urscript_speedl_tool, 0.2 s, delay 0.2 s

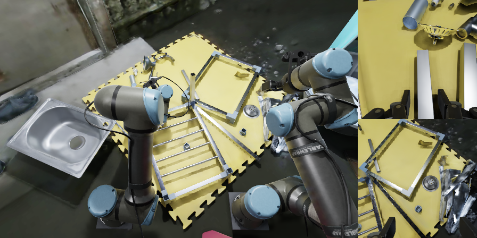R 370 637 527, 1 88 48, 100 0 -2, 88. L -196 1053 819, -39 77 51, 79 0 61, 42. Camera 1072, -1 85 53, 100 1 0

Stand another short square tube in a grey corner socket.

speedl(in_tool([0.000, 0.000, 0.000, 0.00, 0.00, 0.00]), a=5) # right
rq_move(0) # right
speedl(in_tool([-0.016, 0.001, -0.017, 0.00, 0.00, 0.00]), a=5) # left
rq_move(132) # left
